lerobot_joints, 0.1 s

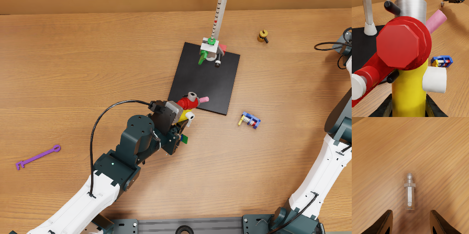R joints -26 146 117 -18 11 11, 564 -567 55, 52 -47 -71, -67 -74 -1, 37. L joints -34 67 30 10 13 -4, 280 19 179, 60 -67 -45, -67 -72 18, 28. Camera 34 43 928, 32 -1 -95, -3 -100 0
{"right_j1.pos": -25.5, "right_j2.pos": 146.2, "right_j3.pos": 117.3, "right_j4.pos": -17.9, "right_j5.pos": 10.6, "right_j6.pos": 11.3, "right_grip.pos": 39, "left_j1.pos": -33.8, "left_j2.pos": 67.1, "left_j3.pos": 29.7, "left_j4.pos": 9.9, "left_j5.pos": 13.1, "left_j6.pos": -3.9, "left_grip.pos": 30}

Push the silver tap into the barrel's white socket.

{"right_j1.pos": -25.9, "right_j2.pos": 149.6, "right_j3.pos": 120.5, "right_j4.pos": -18.6, "right_j5.pos": 9.9, "right_j6.pos": 10.0, "right_grip.pos": 38, "left_j1.pos": -33.8, "left_j2.pos": 67.1, "left_j3.pos": 29.7, "left_j4.pos": 9.9, "left_j5.pos": 13.1, "left_j6.pos": -3.9, "left_grip.pos": 0}
